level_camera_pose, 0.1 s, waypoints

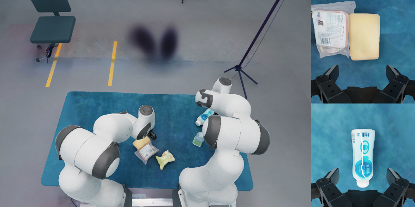R 379 1128 605, -1 100 0, 67 0 -74, 85. L -39 1168 446, 0 100 -1, -67 0 74, 85. Camera 1265, 1 87 50, 100 -1 0
R595782401499600500567500426085 L490792362500600499433500574085

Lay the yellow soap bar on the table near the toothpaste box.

R595782401500600500567499426085 L489795362500600500433500575085
